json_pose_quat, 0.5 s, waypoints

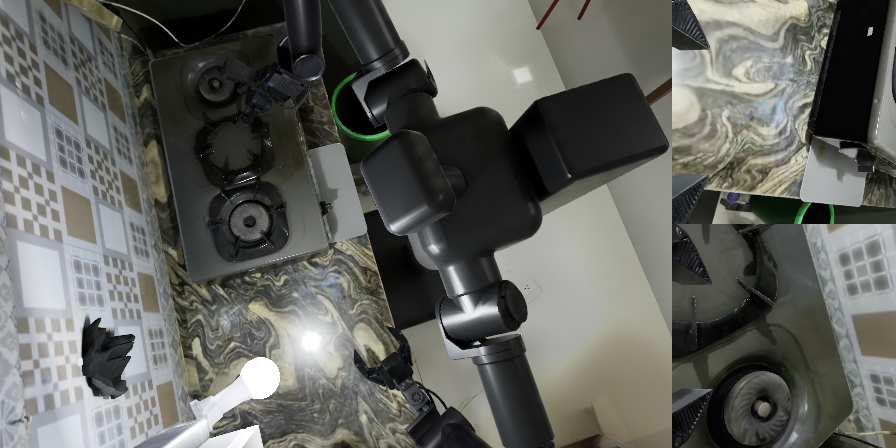R 350 -495 240, 57 -29 -77, -43 -90 1, 89. L 177 230 115, 24 -73 -64, -95 -31 0, 103. Camera 256 168 1394, -7 -21 -97, -96 30 0
{"right": {"position": [0.350, -0.495, 0.240], "rotation": [0.081, 0.918, -0.207, 0.328], "gripper": 0.089}, "left": {"position": [0.177, 0.230, 0.115], "rotation": [0.247, 0.732, -0.535, 0.342], "gripper": 0.103}}

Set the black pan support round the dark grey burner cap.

{"right": {"position": [0.358, -0.473, 0.236], "rotation": [0.083, 0.916, -0.212, 0.330], "gripper": 0.088}}
